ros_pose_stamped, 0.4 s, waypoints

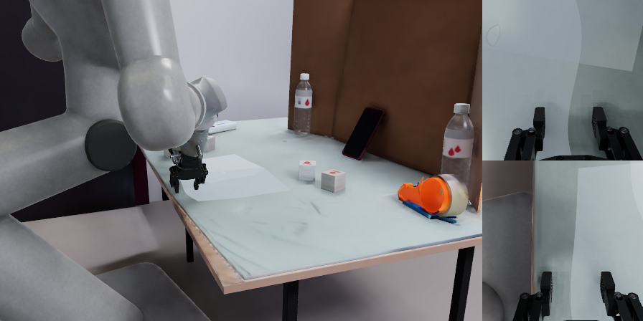R 218 42 19, 11 52 -85, 98 -22 0, 41. L 301 190 20, 0 -53 -85, -100 1 0, 41. Camera -271 -976 416, 51 81 -29, 84 -54 0
right_pose: {position: {x: 0.2184, y: 0.0418, z: 0.0185}, orientation: {x: -0.750, y: -0.601, z: -0.216, w: 0.174}}
right_gripper: {position: 0.0412}
left_pose: {position: {x: 0.3006, y: 0.1898, z: 0.0202}, orientation: {x: 0.675, y: -0.685, z: 0.194, w: 0.194}}
left_gripper: {position: 0.0405}

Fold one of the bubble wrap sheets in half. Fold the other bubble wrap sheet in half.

right_pose: {position: {x: 0.2193, y: 0.0419, z: 0.0178}, orientation: {x: -0.750, y: -0.601, z: -0.217, w: 0.173}}
right_gripper: {position: 0.0000}
left_pose: {position: {x: 0.3006, y: 0.1898, z: 0.0202}, orientation: {x: 0.674, y: -0.686, z: 0.194, w: 0.194}}
left_gripper: {position: 0.0000}
